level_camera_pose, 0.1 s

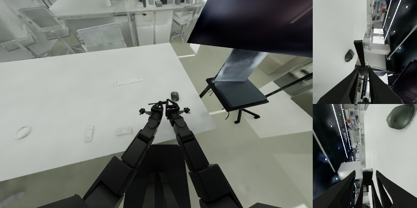R 79 492 282, -29 17 94, 1 99 -17, 50. L 31 496 279, 28 16 94, 0 -98 17, 23. Base. Camera 650, 1 87 49, 100 -1 0
R520623321471517594501599483050 L508624320528516594500402517023 B500500500

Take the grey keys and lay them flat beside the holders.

R520623321471517594501599483055 L508624320528516594500402517010
